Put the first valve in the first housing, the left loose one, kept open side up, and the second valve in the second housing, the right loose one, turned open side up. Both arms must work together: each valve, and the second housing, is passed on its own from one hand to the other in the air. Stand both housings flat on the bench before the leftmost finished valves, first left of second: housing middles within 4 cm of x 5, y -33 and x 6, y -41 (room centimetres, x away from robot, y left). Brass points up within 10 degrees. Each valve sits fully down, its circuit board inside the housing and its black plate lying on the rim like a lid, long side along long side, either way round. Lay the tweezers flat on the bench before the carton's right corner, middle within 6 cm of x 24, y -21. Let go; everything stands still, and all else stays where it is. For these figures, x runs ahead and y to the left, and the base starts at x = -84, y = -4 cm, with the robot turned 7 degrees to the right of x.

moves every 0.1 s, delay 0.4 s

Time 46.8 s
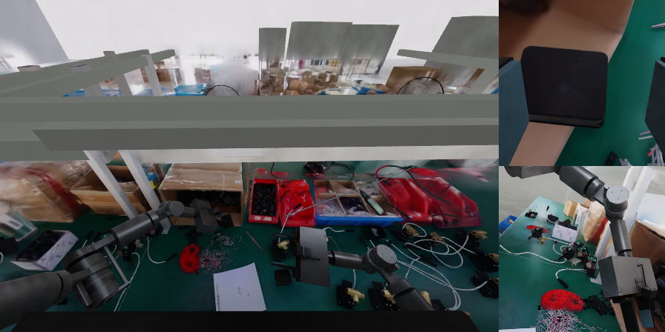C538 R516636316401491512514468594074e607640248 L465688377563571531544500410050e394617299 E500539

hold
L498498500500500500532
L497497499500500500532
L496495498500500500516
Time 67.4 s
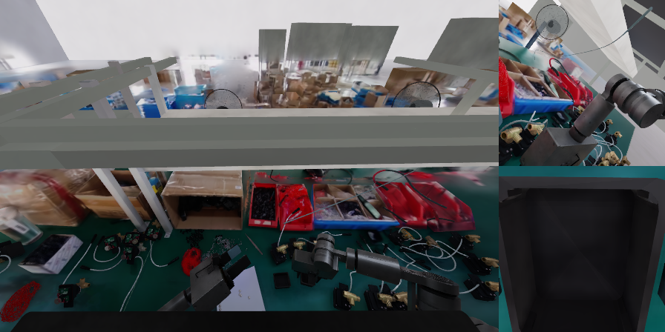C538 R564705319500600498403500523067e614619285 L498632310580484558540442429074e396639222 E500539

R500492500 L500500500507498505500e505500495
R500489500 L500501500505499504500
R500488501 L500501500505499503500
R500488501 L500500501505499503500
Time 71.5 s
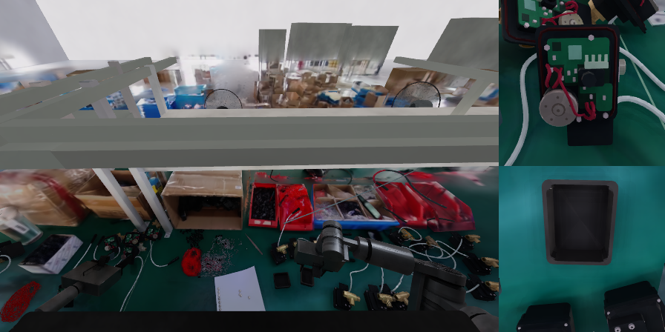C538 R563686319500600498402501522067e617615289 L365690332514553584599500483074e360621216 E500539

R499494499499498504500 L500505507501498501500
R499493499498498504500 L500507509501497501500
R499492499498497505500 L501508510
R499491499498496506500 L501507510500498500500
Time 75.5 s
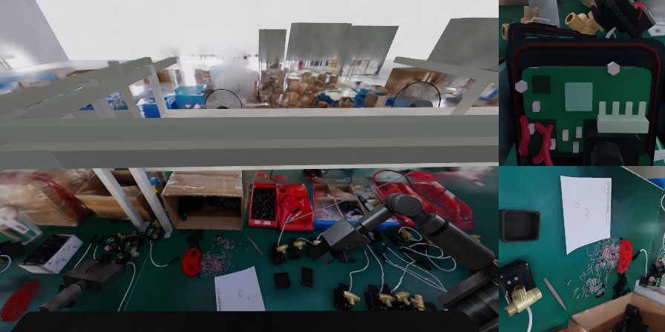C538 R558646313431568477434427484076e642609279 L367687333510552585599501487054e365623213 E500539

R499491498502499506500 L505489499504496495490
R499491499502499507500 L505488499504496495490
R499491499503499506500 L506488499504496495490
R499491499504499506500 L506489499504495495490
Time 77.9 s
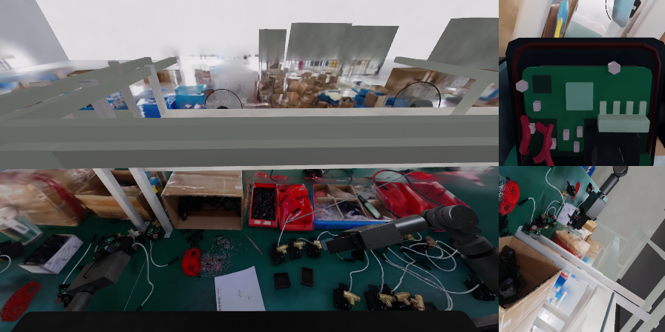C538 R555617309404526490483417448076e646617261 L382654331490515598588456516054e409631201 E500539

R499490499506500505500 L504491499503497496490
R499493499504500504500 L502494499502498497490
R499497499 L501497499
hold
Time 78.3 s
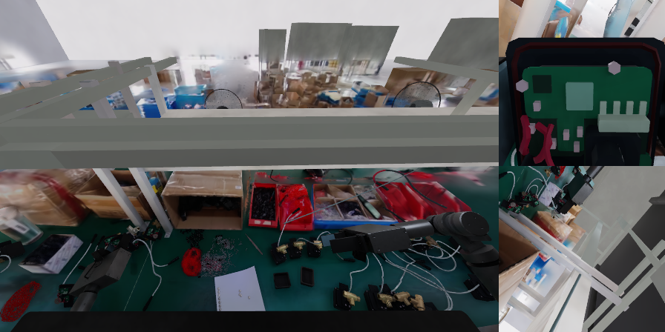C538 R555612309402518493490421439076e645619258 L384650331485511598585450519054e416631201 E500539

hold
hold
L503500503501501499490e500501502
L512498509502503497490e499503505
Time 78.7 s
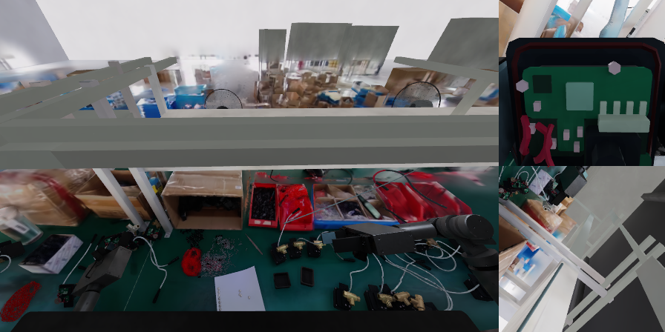C538 R554610308401514494493423437076e645620257 L385648331483509598583448519054e420631202 E500539

L525495516504505495490e499505509
L538490524506508493490e498507514
L550486529507511490490e496509519
L561482531508514489490e496510522
L572477530509517488490e496510526
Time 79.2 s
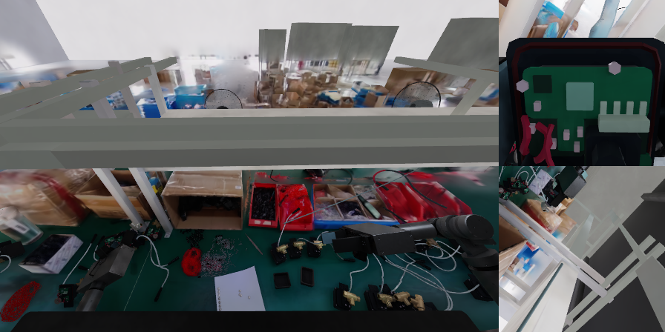C538 R554610308401514494493423437076e644620257 L390647335488507599581443514054e420632204 E500539

L582472526509520487490e496510529
L590468520509522488490e496509531
L596465512508525489490e496508533
L599464501507527489490e496507535
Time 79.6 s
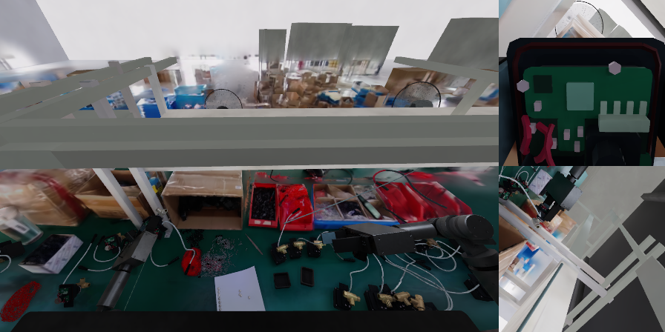C538 R554610308401514494493423437076e644620257 L422637350513492599568428485054e418636215 E500539

L599467489506528491490e496505535
L597470477505529494490e497503535
L592475467504529496490e497502534
L585482459503529498490e497500533
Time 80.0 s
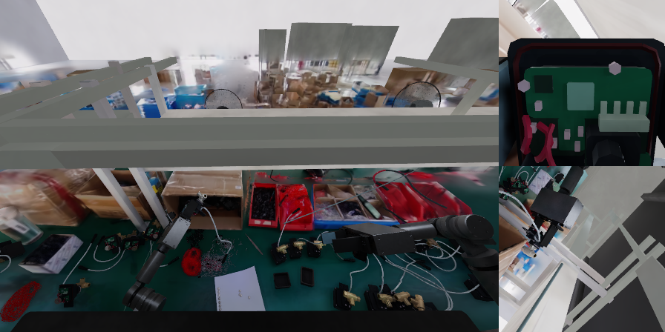C538 R554610308401514494493423437076e644620257 L459624354543478588546422458054e416639227 E500539

L575489453502528500490e498499531
L563496451501526502490e498498528
L552502452501523504490e499497525
L541506457501519504490e499497521
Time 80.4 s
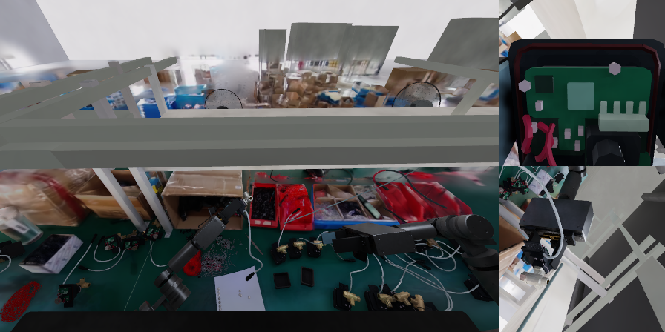C538 R554610308401514494493423437076e644620257 L500613340575469559516423439054e415639241 E500539

L530508464500515504490e499497517
L520507473500511504490e499498512
L511504485500506502490e500499507
L503502496e500500502
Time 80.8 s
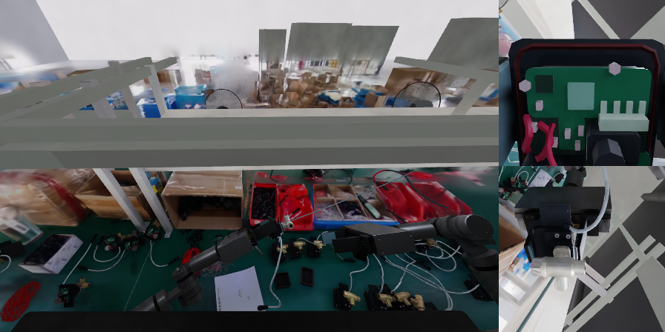C538 R554610308401514494493423437076e644620257 L525613319592472528497424436054e414638252 E500539

hold
hold
hold
hold
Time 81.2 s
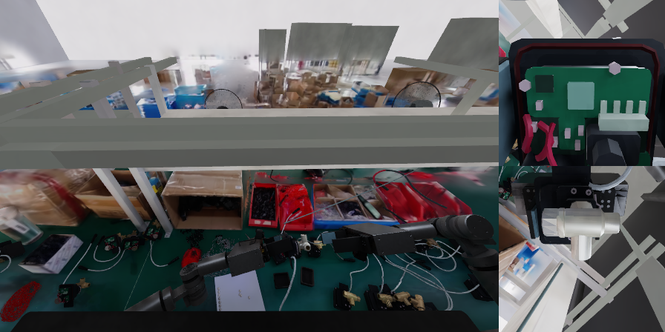C538 R554610308401514494493423437076e644620257 L530615311595476518493423436054e414638256 E500539

hold
hold
hold
hold
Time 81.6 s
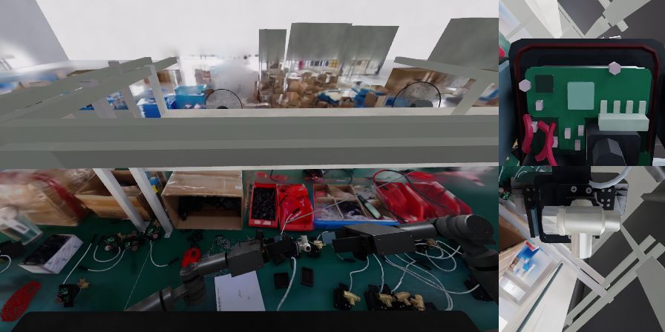C538 R554610308401514494493423437076e644620257 L530615311595476518493423436054e414638256 E500539

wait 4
R498501500
R495502500
R491502499
R489502498500501499500
R488503498
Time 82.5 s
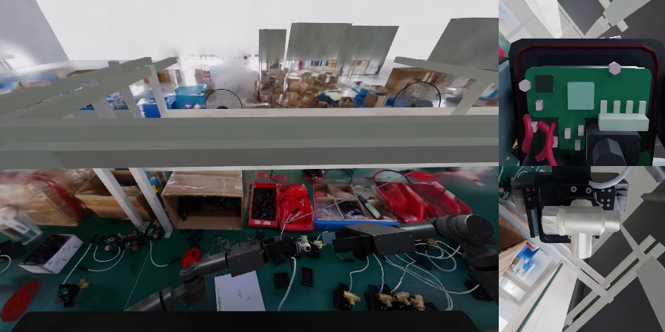C538 R554610308401514494493423436076e644620257 L530615311595476518493423436054e414638256 E500539

R488503498
R488503498
R488503498
R488502499
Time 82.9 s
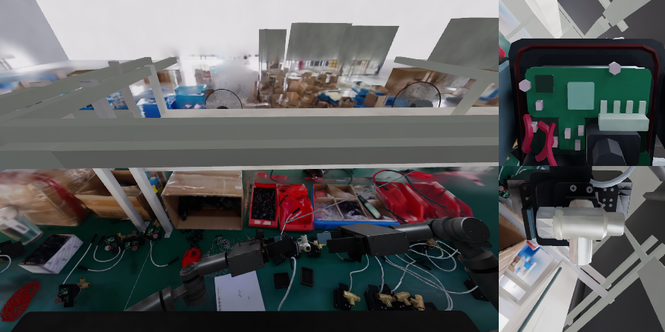C538 R550611308401515495492424436076e643621257 L530615311595476518493423436054e414638256 E500539

R488502499
R488502499
R488502499
R490502500
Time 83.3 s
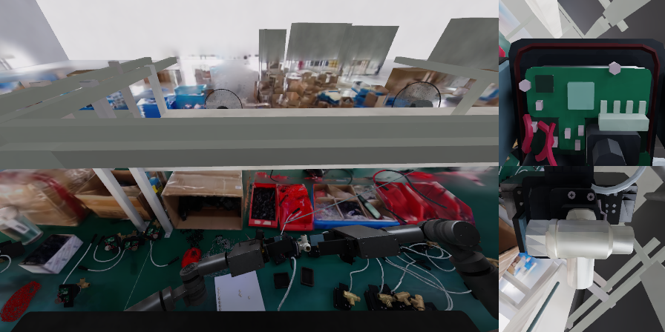C538 R544612307401515495492423436076e640623257 L530615311595476518493423436054e414638256 E500539

R492502500
R494501500
R496501499
R498501499500501500464
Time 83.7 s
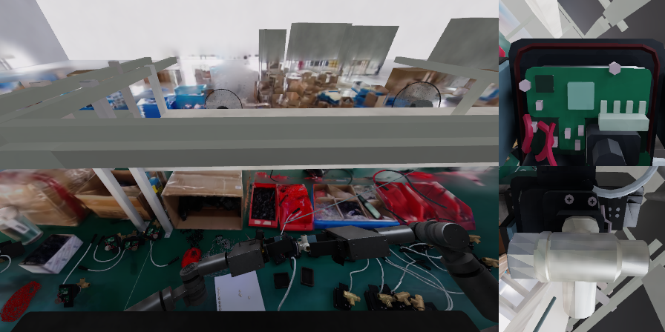C538 R540613307401515495492423436076e638624258 L530615311595476518493423436054e414638256 E500539

R500500500500501500464
R500500500500500500480
R500501500500500500488
R500501500500500500488
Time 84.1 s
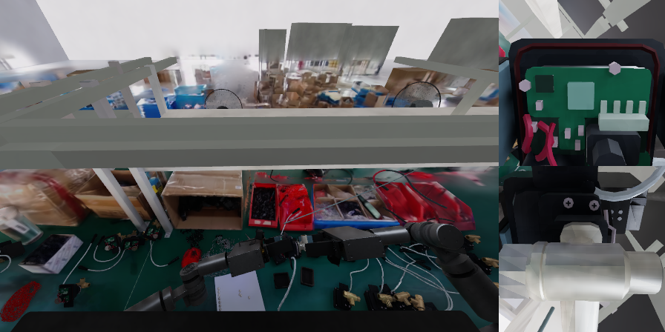C538 R538613307401515496491424436060e636625259 L530615311595476518493423436054e414638256 E500539

R500500500500500500488
L500500500500500500520
L500500500500500500520
L500500500500500500510
hold
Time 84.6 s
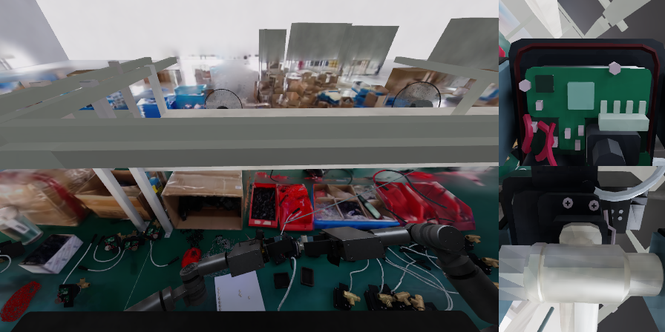C538 R538613307401515496491424436053e636625258 L530615311595476518493423437059e414638256 E500539

hold
hold
L498501499
L495502499
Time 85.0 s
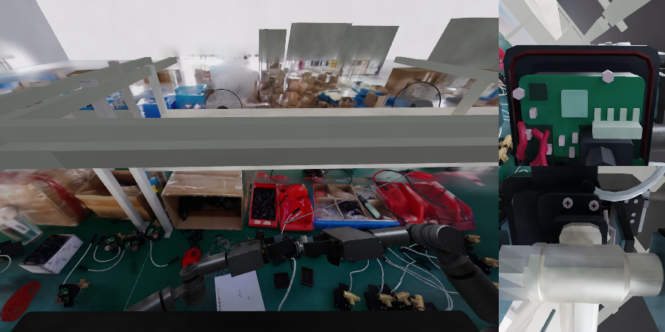C538 R538613307401515495491424436053e636625258 L530615311595476518492423437073e413638256 E500539

L491503498
L488504498
L488504498
L488504498
R502499500 L489502498
R504497501 L490499499
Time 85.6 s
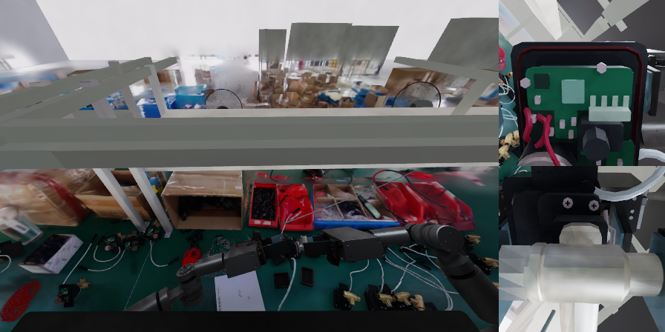C538 R538613307401515495491424436053e636625258 L527616311595476518493423436073e410638255 E500539

R506493501 L491494501
R508491502 L493491501
R509491502 L494490501e496500501
R509491502 L494490501e496500501
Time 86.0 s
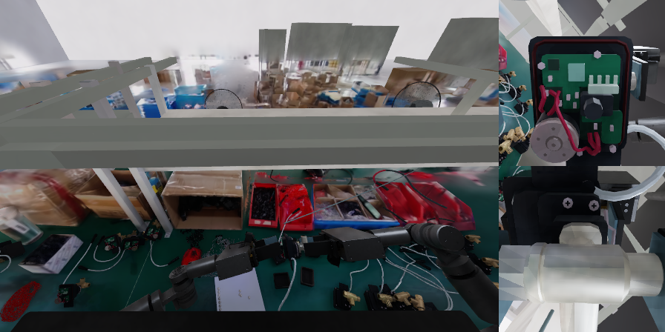C538 R539612307401515495491423436053e637624259 L521616310595476518492423437073e406638254 E500539

R508492502 L494489502
R508491502 L494489502
R509491502 L493489502
R509491502 L493490501
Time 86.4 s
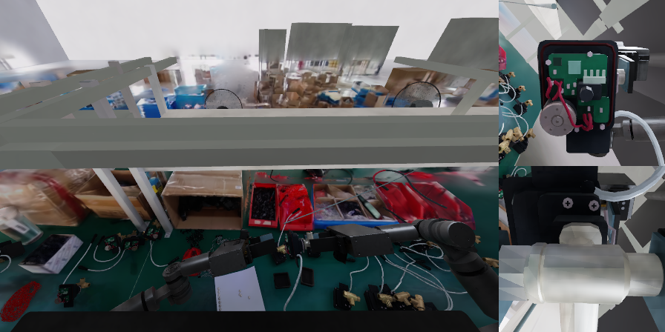C538 R542608308401515495491423436053e639622260 L518611311595476518492423437073e402638255 E500539

R507493502 L495492501
R505495501 L497494501
R503498501 L499498500e501501498
Le503502497
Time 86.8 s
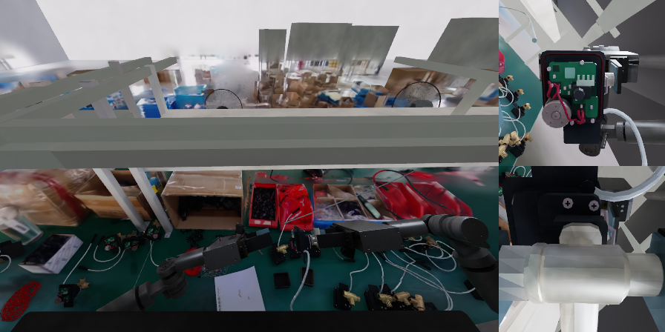C538 R545604308401515495491423436053e641621261 L516607311595476519493423437073e400637257 E500539

hold
hold
hold
hold
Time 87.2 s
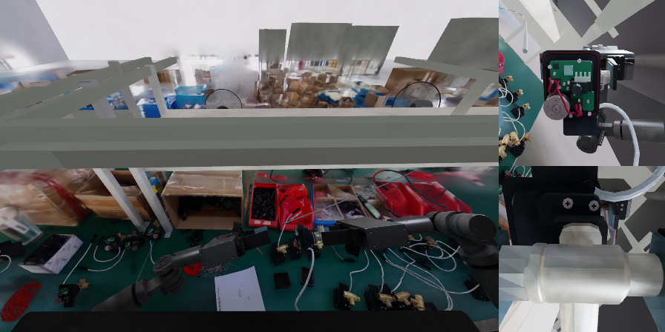C538 R547603309401515495491423436053e642620261 L515605311595476518493423436073e399637258 E500539

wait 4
R497505500500499498490e498500503
R490517501501497495490e493502509
R482533502503494491490e486503516
R475547501505490486490e478503523
R471557499507487482490e472502529
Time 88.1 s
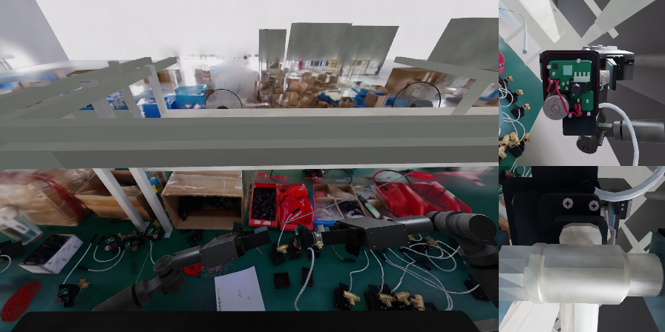C538 R547604309401517495490424436053e641620263 L515605311595476518493423436073e399637258 E500539

R470563498510485479490e467500532
R474568498512482475490e462498534
R481567500514480473490e457494536
R489561504516479471490e456490534
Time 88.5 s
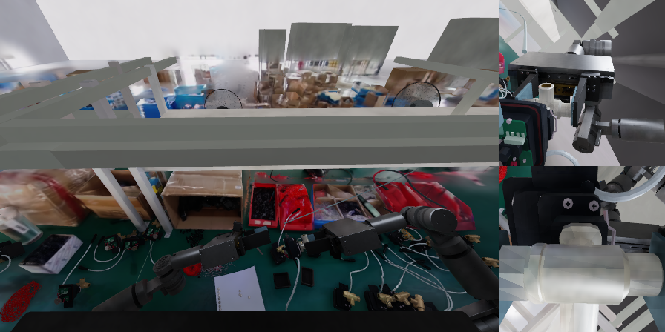C538 R537624309409538484484432429053e632620272 L515605311595476518493423436073e399637258 E500539

R498553511518478470490e455486532
R505542518519479471490e455484528
R509529525519481472490e459483523
R511516528518483474490e462483519
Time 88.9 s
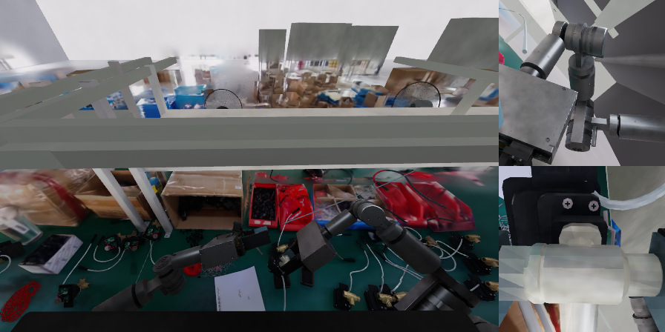C538 R530654310440576474484457411053e615618285 L515605311595476518493423436073e399637258 E500539

R510506527516487479490e469486513
R507500522512491485490e478489508
R504499513507495491490e487493505
R501499505502498497490e495498502
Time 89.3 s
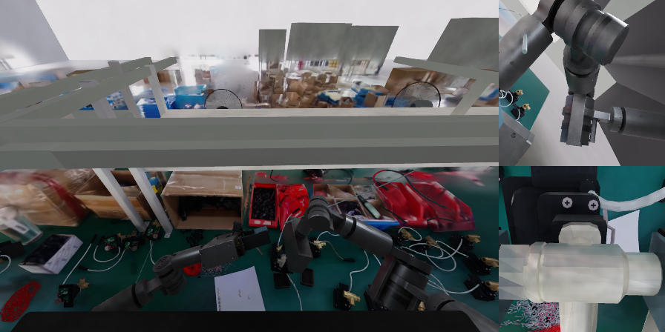C538 R535668320485598488501488401053e599612295 L515605311595476518493423436073e399637258 E500539

R500500501
hold
hold
hold
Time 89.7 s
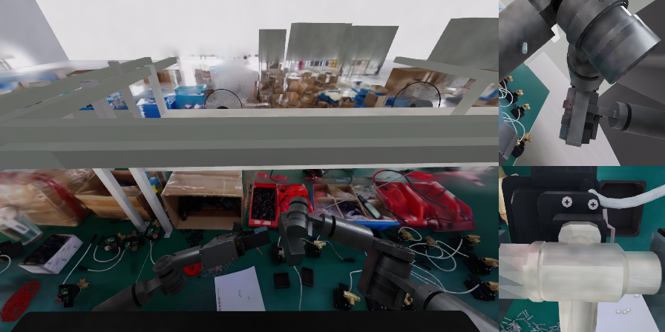C538 R537668327501600499509499400053e591608299 L515605311595476518493423436073e399637258 E500539

R500502498 L498502500501500500500
R500504495 L496503499503501500500
R499507492 L493506499504501500500
R499509491 L491508500505501501500
R500510490 L491508500506501501500
